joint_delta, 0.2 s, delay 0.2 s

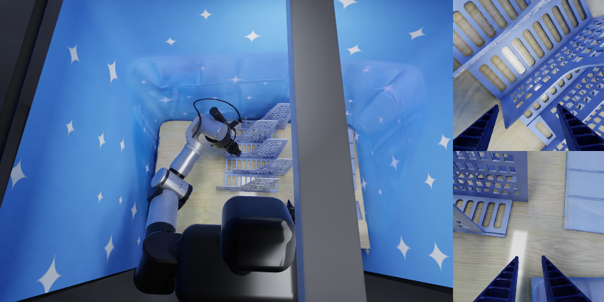R joints 42 -26 9 -139 -13 41 -85, 234 -257 77, 70 9 -71, 14 -99 0, 30. L joints -60 17 -26 -57 54 85 95, 448 14 94, 0 -38 -93, -58 -75 31, 73. Camera 51 47 1318, 31 0 -95, 3 -100 1

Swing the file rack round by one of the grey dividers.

R500500500500500500500501 L472432508656476419416499
